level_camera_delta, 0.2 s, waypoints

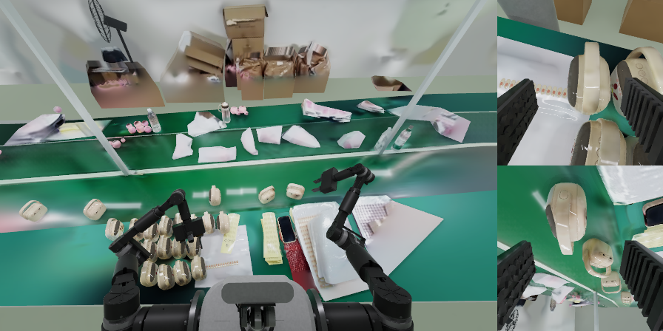R 382 1068 721, -54 82 19, -33 1 -94, 58. L -289 1080 363, 22 71 -67, -95 0 -32, 58. Camera 1266, -1 77 64, 100 2 0

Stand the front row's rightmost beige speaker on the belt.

R500500501500500500501 L493503487500504500499
